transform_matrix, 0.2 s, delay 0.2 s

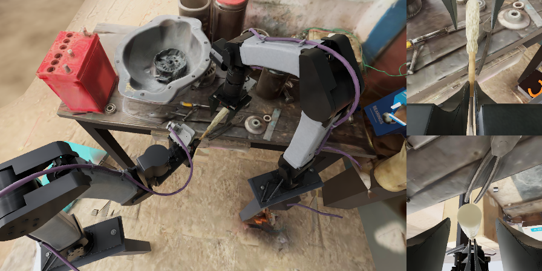R 249 -173 76, -10 13 -99, -83 -56 1, 56. L 184 -73 76, 55 -82 -17, -83 -56 0, 5. Camera -115 0 702, 44 -14 -89, -29 -96 0
right matrix: 0.553 -0.827 -0.102 0.249 -0.817 -0.562 0.131 -0.173 -0.166 0.011 -0.986 0.076; gripper: 0.056
left matrix: 0.096 -0.829 0.551 0.184 -0.145 -0.559 -0.816 -0.073 0.985 -0.002 -0.174 0.076; gripper: 0.005

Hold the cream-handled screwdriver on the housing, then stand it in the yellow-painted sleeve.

right matrix: 0.554 -0.827 -0.100 0.247 -0.816 -0.562 0.132 -0.173 -0.165 0.008 -0.986 0.074; gripper: 0.057
left matrix: 0.096 -0.829 0.551 0.184 -0.146 -0.559 -0.816 -0.073 0.985 -0.002 -0.174 0.076; gripper: 0.000
